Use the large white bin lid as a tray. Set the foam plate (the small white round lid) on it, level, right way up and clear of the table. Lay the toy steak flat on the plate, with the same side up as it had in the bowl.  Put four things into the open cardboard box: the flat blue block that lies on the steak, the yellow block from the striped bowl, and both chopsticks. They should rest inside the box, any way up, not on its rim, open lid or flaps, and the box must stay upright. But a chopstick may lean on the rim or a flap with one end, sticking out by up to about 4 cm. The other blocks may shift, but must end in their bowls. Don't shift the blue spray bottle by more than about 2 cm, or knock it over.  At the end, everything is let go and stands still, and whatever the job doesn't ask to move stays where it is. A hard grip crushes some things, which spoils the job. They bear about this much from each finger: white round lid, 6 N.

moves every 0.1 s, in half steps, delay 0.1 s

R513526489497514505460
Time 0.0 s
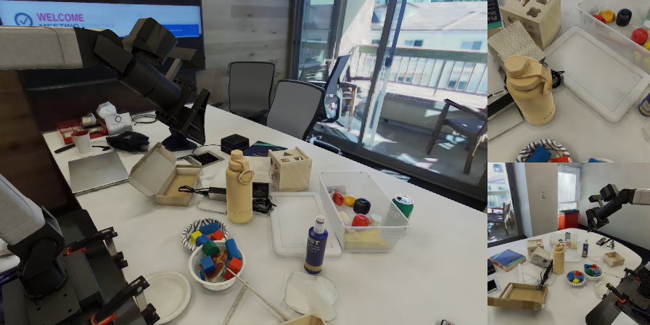C528 R470561392556567549567500425075

R524552477493528511460
R524554477493528513469
R527582463487536520491
R528606457484540525507
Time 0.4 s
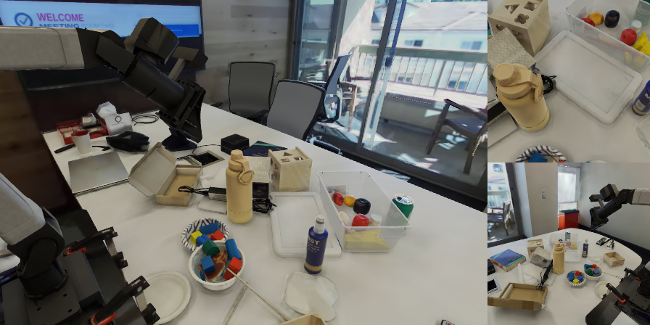C528 R473561391560566546560501420025

R524602460484536523500
R522604456484540525500
R525598454486542524500
R530604451488548526500
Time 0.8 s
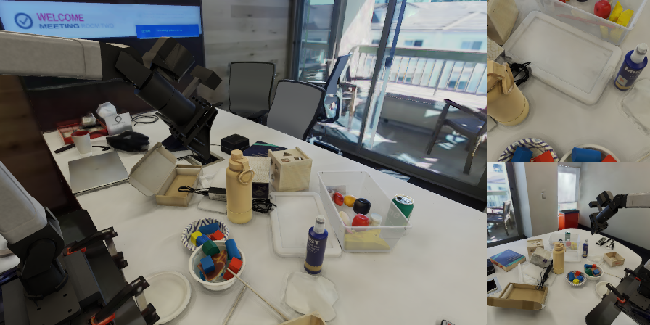C528 R477571387561573533546502411028

R528612449487550528500
R533600454492550525500
R540584458497550522500
R541584456497550522500
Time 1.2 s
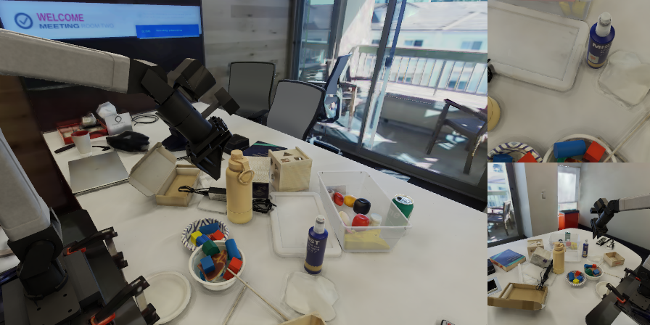C528 R483582381559579517524503403028

R540584458499550522500
R538582460499550522500
R535580457499550522500
R537578457501550523500
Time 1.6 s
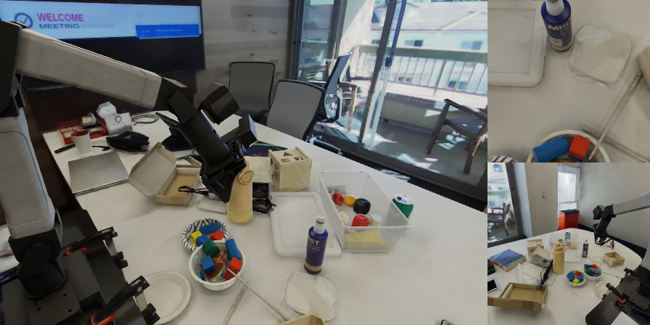C528 R489593375552585503500503400028

R537580457501550523500
R537578463505548524500
R536578469509546525500
R538578470511546523500
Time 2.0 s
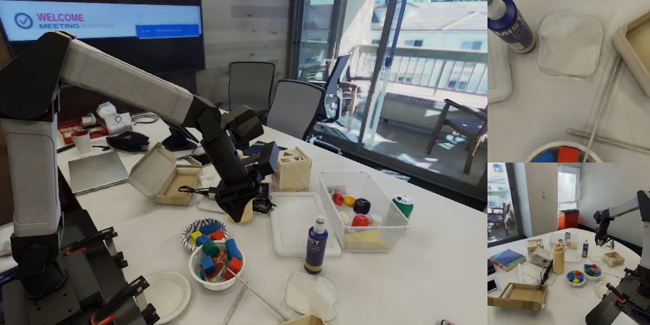C528 R496603370543590493476504403028

R538576470511546523500
R534578469511548523500
R534580469511548523500
R513586470507534522500
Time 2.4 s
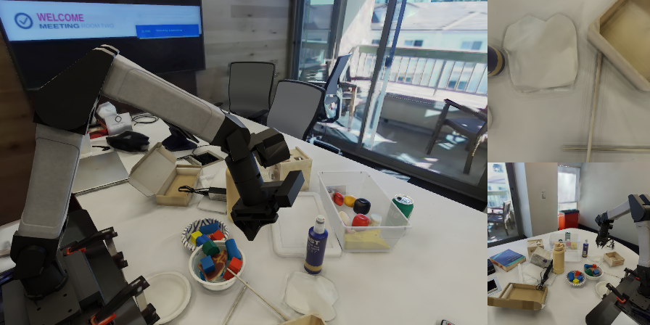C528 R504612364533594488454505411028

R494586472504520519500
R478582479502510519500
R475572484500504516500
R471574483500504518500
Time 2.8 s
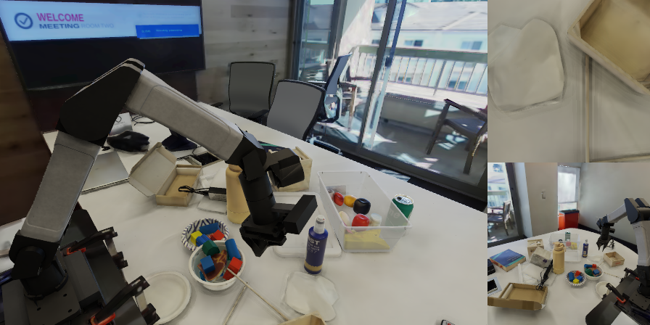C528 R508619361528595487445505417028

R471574483498502518500
R469574485498502518500
R466566486498502516500
R464556488498500516500
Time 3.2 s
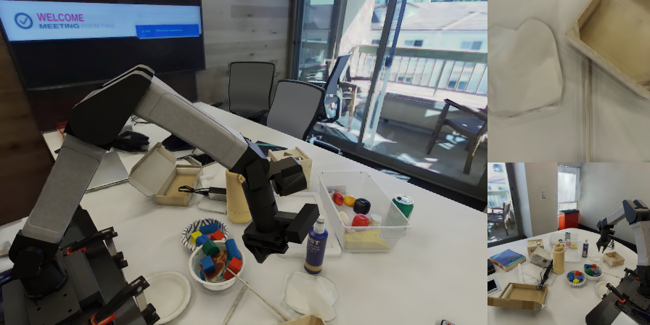C528 R509623360528595487444505417028

R462552487498500516500
R464550488498502516500
R464548488498502518500
R464548488498500518500
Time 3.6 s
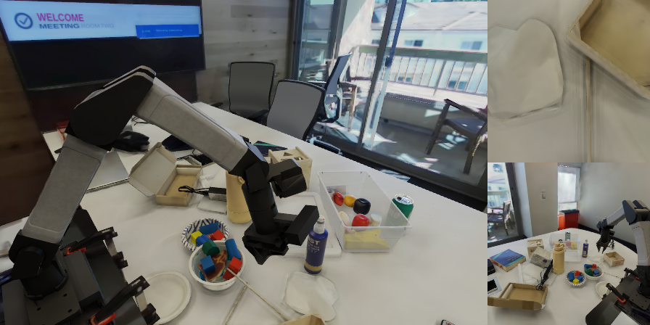C528 R509624360528595487444505417028

R464548488498500516500
R466546486498500516500
R476534488500500510500
R492522492
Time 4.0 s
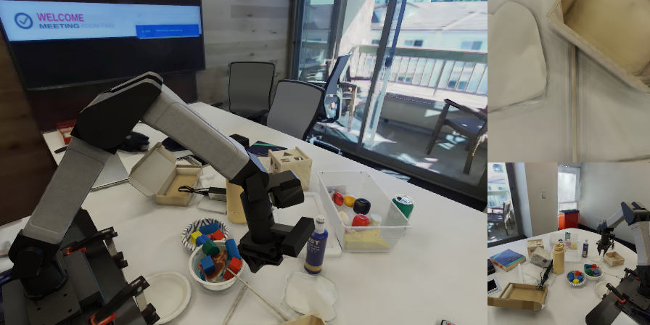C528 R505630358522597485443500418028

R497516495500500502500
R499514496
R497510497
R499506498
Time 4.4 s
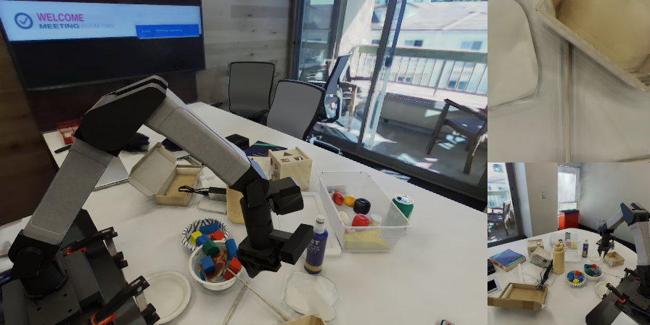C528 R504632357520597485443500418028

hold
hold
R524520495501498496500
R549538493502496492500
R548556488501496494500
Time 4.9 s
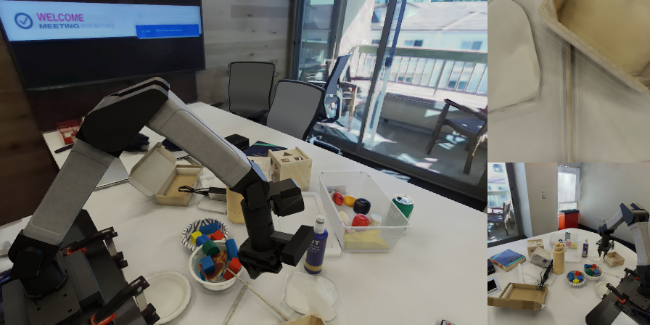C528 R505635357521597486443500418028

R546558488499496496500
R536530496501496494500
R533518501502496492500
R532512505502498492500
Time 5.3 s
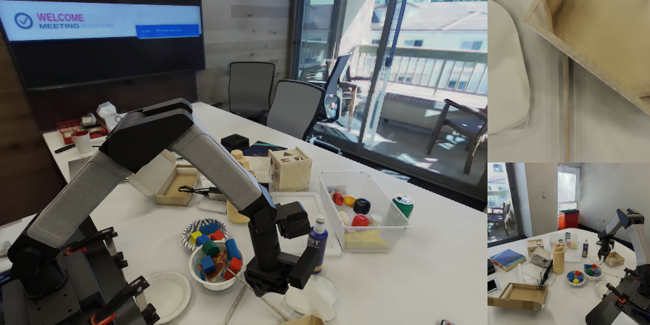C528 R508645355520597485443499418028

R528518504501498494500
R521526505
R521522505
R525516506501498494500
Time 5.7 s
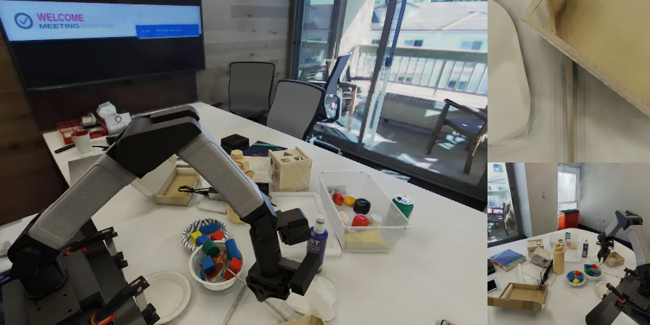C528 R509650355521597486444500417028

R527506506501498494500
R521500505
R516496504501500496500
R510496502
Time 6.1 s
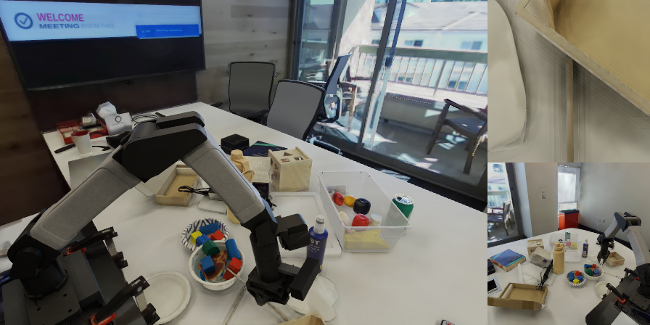C528 R509653355521597486444500417028

R502500500500500500500
R496502499
R494504499500500502500
R494504499
hold
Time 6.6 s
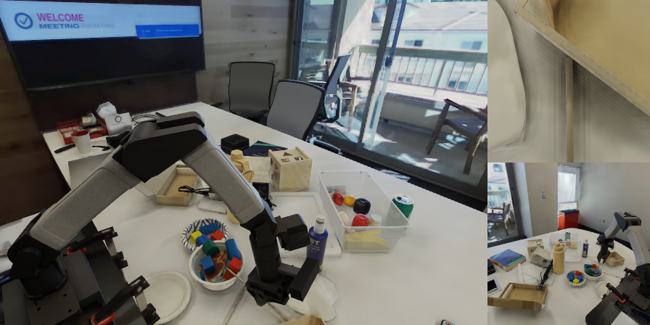C528 R509653355521597486444500417028

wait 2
R498502500500500500495
R498502500500500500495
R498502500500500502493
R500500500500500500493
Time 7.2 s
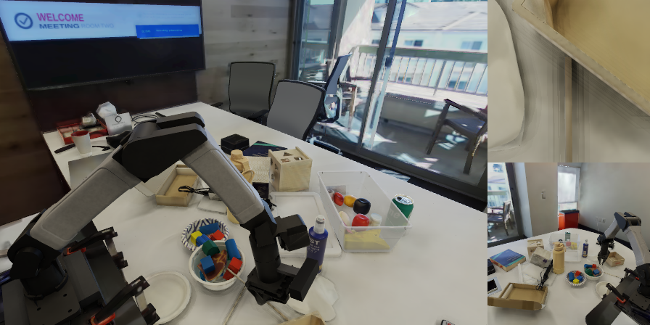C528 R509654355521597486444500417021

R500500500500500500495
R502498500500500500495
R502498500500500500494
R502498500500500500495
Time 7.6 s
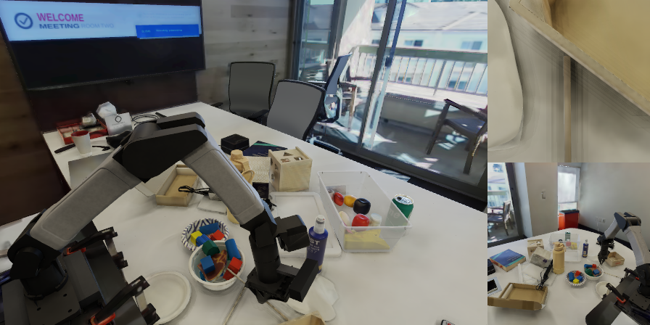C528 R508654355520597486444500417006

R502498500500500500495
hold
hold
hold
R502498500500500498507
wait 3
R521466505500500490500
R539434507502500482500
R542388522504498481500
R545342537505498477500
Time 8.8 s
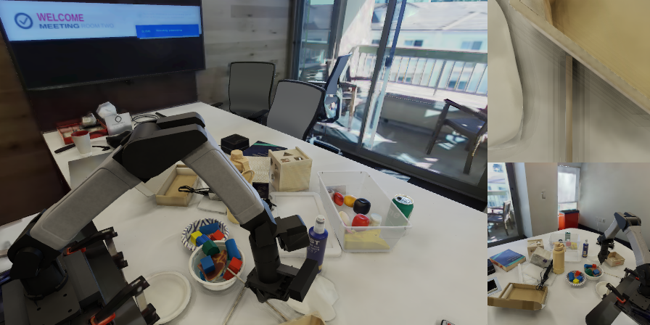C528 R508653355520597486444499417003

R549358536505498477500
R526390539503492480500
R481428537496488491500
R445450533492484500500
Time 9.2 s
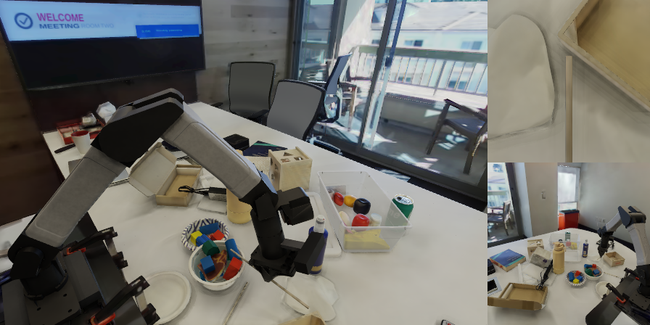C528 R511638358525596488446503416003

R435460542493478496500
R443464551494472488500
R452464557496470483500
R454462559496468483500
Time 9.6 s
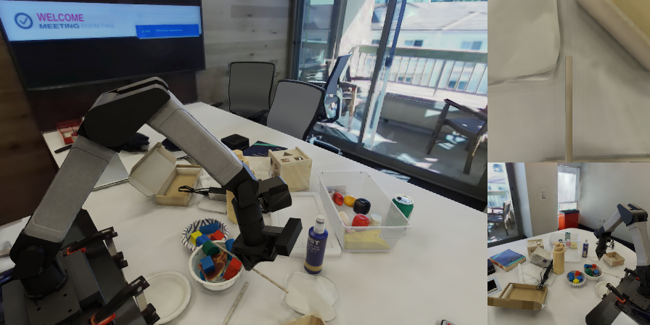C528 R500636363523596488454500411003

R451462561498468483500
R452462557498470483500
R452462559498468483500
R450462558498468481500
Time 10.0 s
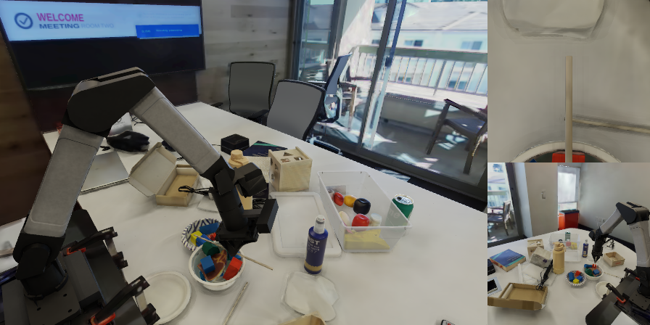C528 R489635375530595493472502404003

R452464559500468482500
R450466558500470484500
R451466561502470484500
R452468559502470482500
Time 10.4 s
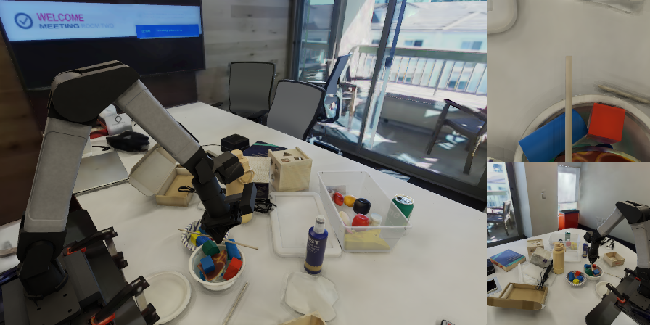C528 R480633384535594499489503401003

R453466563504470482500
R453466563504470482500
R453468563504470484500
R454470567504470484500
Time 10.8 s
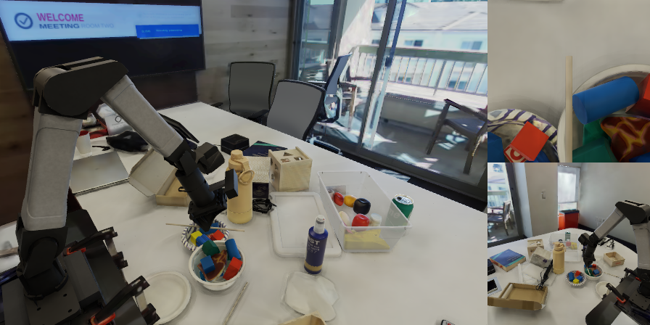C528 R470632395539592507507505400003

R455470570506470483500
R458470568506470483500
R461472571506472485500
R466474574506472485500
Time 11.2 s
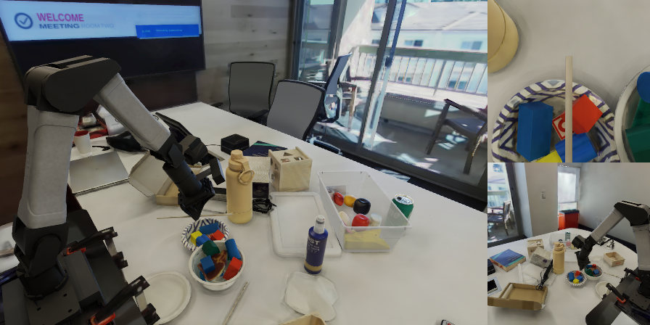C528 R462631406540590516524506403003

R474474586508472483500
R487476573509480486500
R485480575509478488500
R473488572506476491500
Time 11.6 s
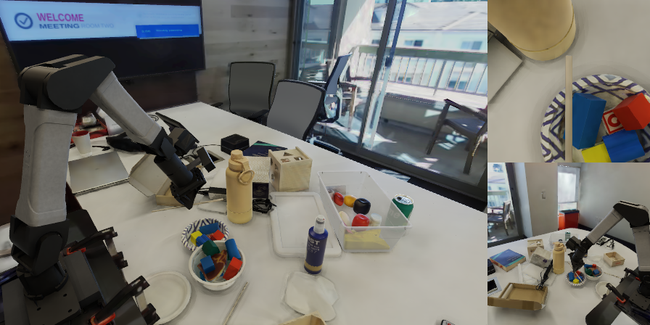C528 R456629417541588525538508408003

R463490582508470492500
R470488569508476494500
R471486571508474494500
R469488581508472492500
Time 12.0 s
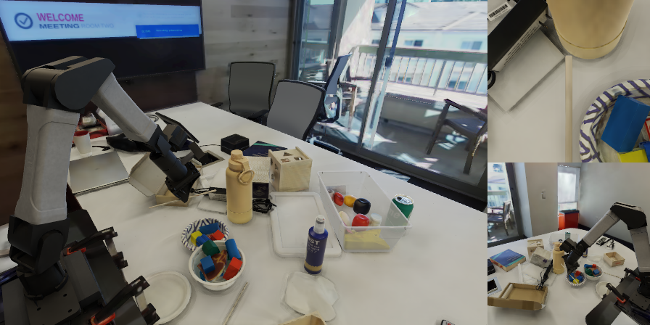C528 R451629425540586531549509413003

R465488588510468492500
R458488595510466492500
R460488595510464492500
R462488594510466492500
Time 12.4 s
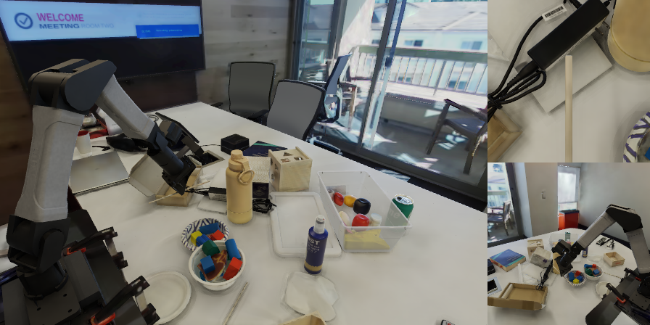C528 R446629436537584539561510421003

R462490594512464493500
R461490596512464493500
R464490594510464494500
R460492593510462494500
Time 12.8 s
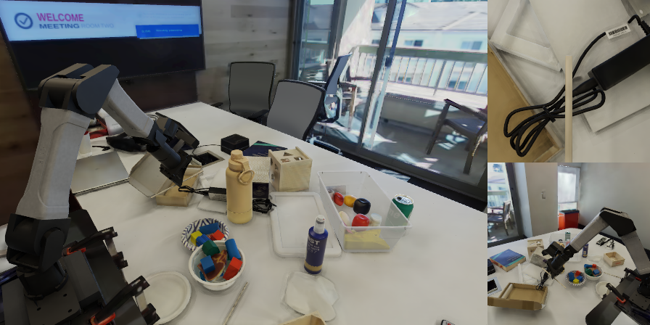C528 R440630451532581549574511434003

R458494595507460496500
R461498581505464495500
R461498581507464496500
R461496581507464496500
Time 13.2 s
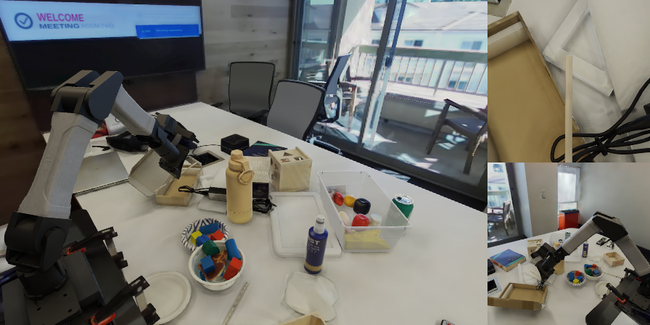C528 R436630464524579557585511448003

R460496585509462496500
R457494587509462496500
R455494586509462498500
R455496588511462498500
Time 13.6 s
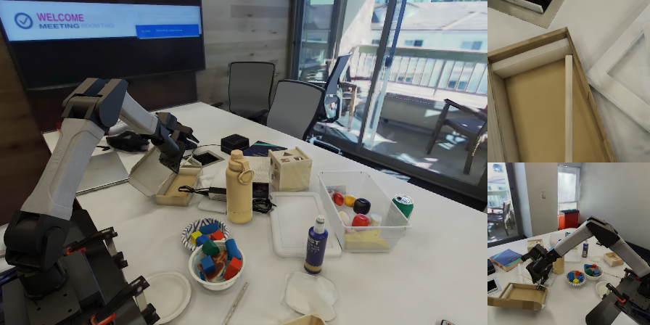C528 R432631477515576563592512463003

R455496588511462498500
R454498584511462498500
R453512577511464498500
R453524571509468498500
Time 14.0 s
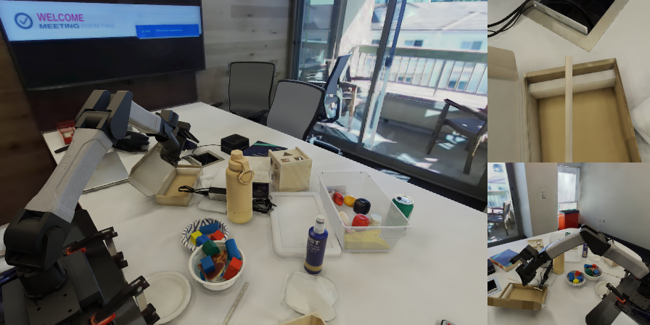C528 R427632490504573568597513480003

R460552542504480499500
R468572515500490500500
R476572498498498500500
R480568497
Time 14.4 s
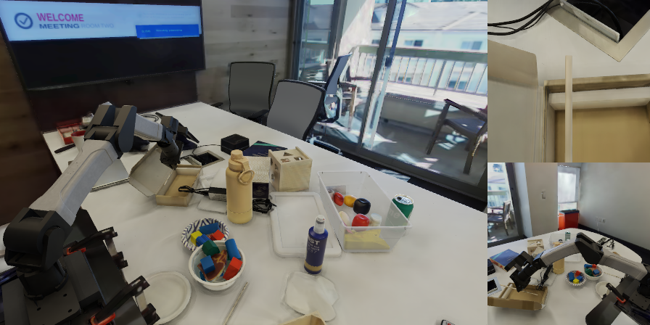C528 R423640496498572569598513489003

R482562496
R483556492
R484550498496500499500
R488540509500500498500
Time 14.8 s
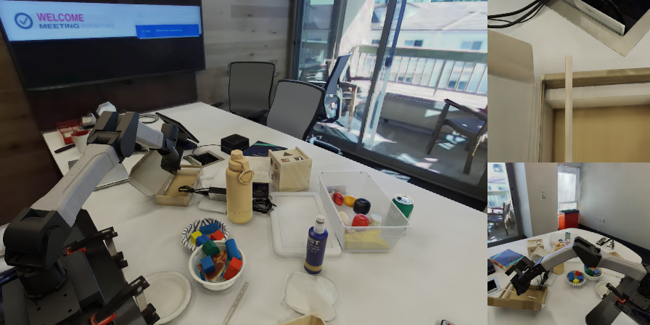C528 R423647497498571570599513489003

R490524516
R494508515
R499496512504500499500
R502494509
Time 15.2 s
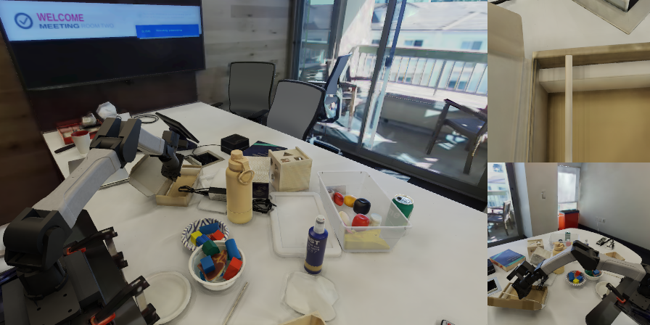C528 R423653496498573569598513489003

R501500502
R500504500500498500500
R503508495
R504512491
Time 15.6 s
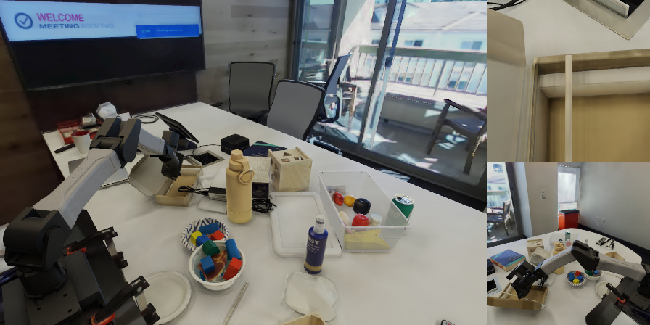C528 R423653497498572570599513489003

R506512491
R504512491
R501510494
R497510493
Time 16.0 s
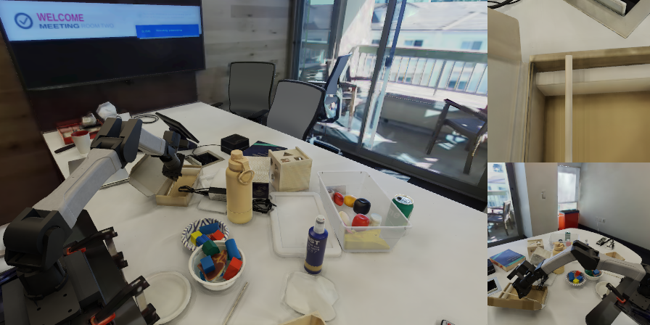C528 R424653496498572570599514489003

R497510493
R497508493
R497506495
hold
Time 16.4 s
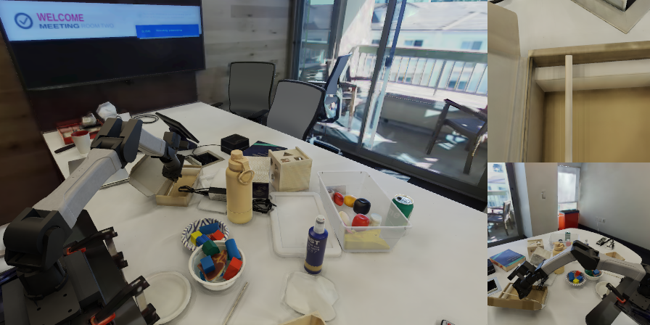C528 R423654495497572569599514490003

hold
hold
R500498502500500500514
R500498500500500500512
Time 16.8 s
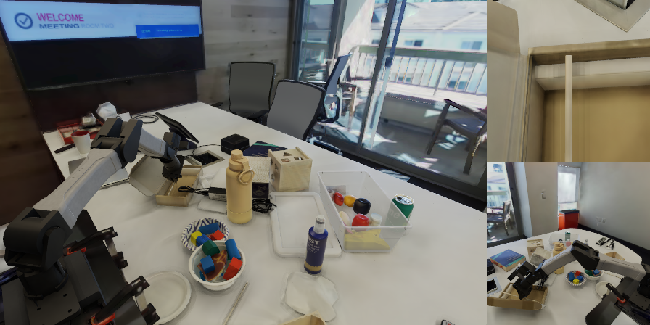C528 R423654495497572569599513490005

R500498502500500500506
hold
hold
hold
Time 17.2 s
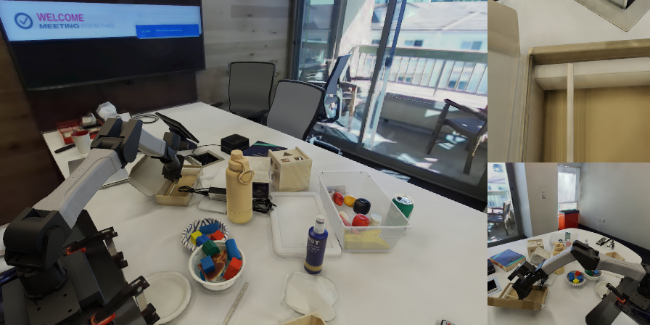C528 R423654495497572569599513490013

hold
hold
R502456517507500497500
R504414534515500497500
R503374507511500498500
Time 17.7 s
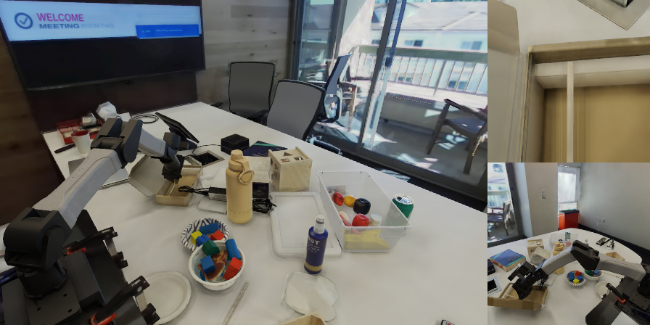C528 R423654495497573568599513490013

R500332482506500499500
R501340488509500498514
R514338493519502496514
R523364472518504494505
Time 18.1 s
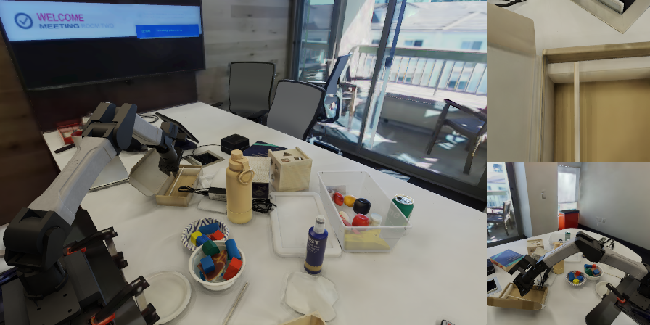C528 R423644490497575566599514489022

R531418435507506496500
R539450427503506497500
R543468422501506496500
R531468446503504497500
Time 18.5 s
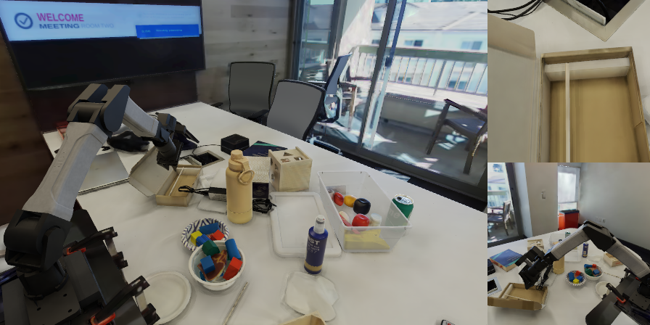C528 R425632483499572569599513488027

R528460449507504496500
R530448449510504494500
R534444440510506494500
R541446438510506494500
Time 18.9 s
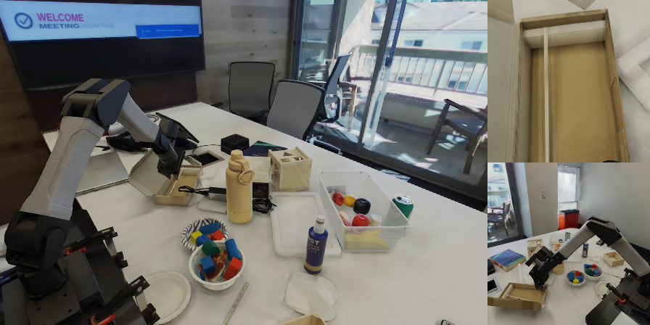C528 R430634469502575566598511485027

R544450432508506494500
R540456431508506494500
R539458431508504494500
R537460430508504494500
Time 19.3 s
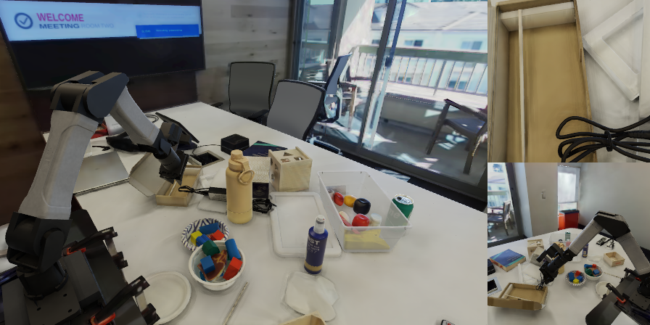C528 R436633458505575566598510481027

R536460432508504494500
R539462431506504491500
R539464431506504491500
R537464430506504491500
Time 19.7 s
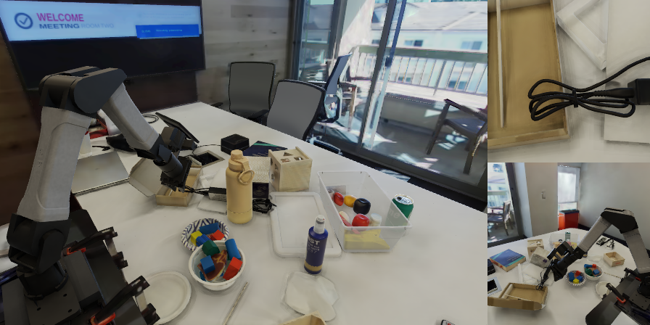C528 R441632445509575566597508478027

R539466431506504491500
R539468431506504491500
R539468431508504492500
R539470429506502491500
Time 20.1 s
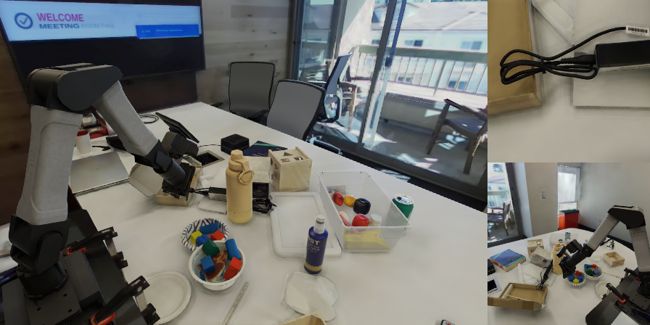C528 R448631430513576564596506474027

R537472428506502491500
R537474430506502491500
R535476430504502493500
R533478428502502492500
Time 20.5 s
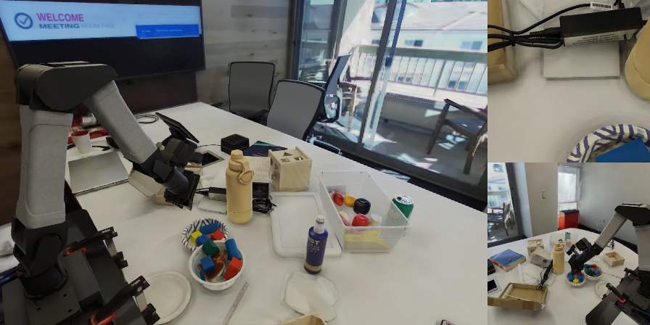C528 R454631416517576563595504470027

R532480425502500492500
R520482447501498494500
R520484447501498494500
R526482442504500493500
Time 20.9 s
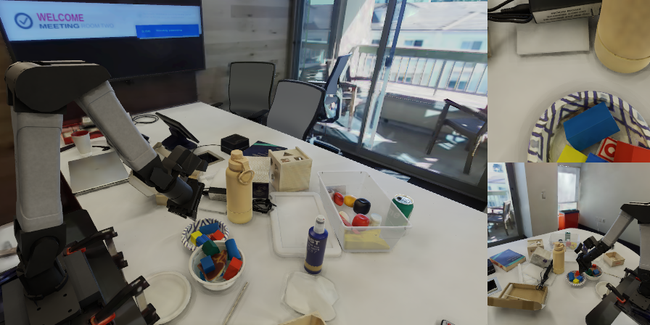C528 R459631405519577561594503467027

R531482429502502492500
R534482424502502492500
R534482426502500490500
R535482428502500490500
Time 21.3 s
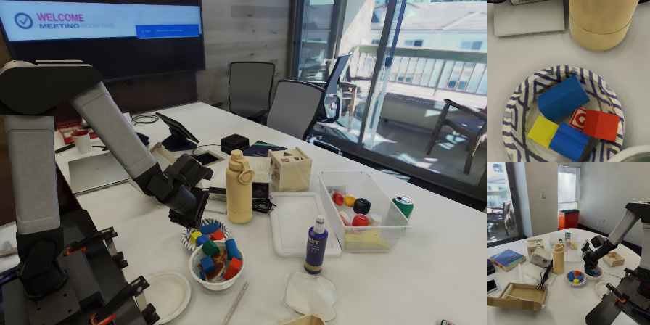C528 R464631393522577560593502464027

R542478434503498488500
R549472439504498484500
R559466442504498482500
R548466462504496482500
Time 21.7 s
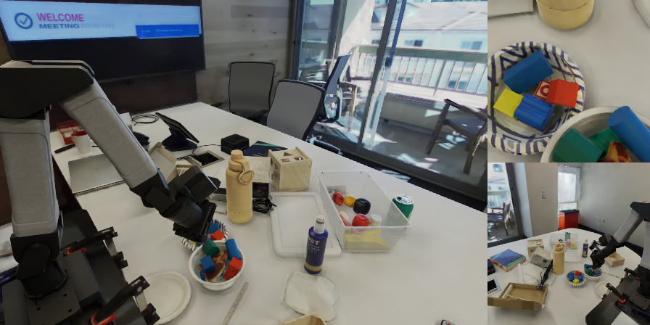C528 R470630380525577558592501460027

R546474459501496486500
R546480451501496488500
R550488436500500490500
R541490454500498490500
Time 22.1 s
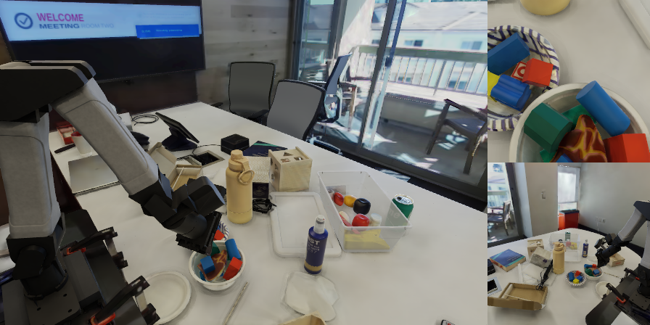C528 R474630371526578557591500459027

R539494454500498490500
R539492445500498492500
R547492429498500491500
R552490424496500489500
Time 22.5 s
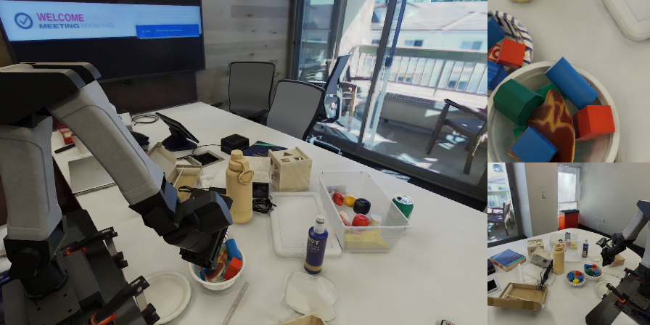C528 R479630361528578556590499457027

R554490424497498487500
R552490424497498487500
R552490426497498487500
R550490425497500487500
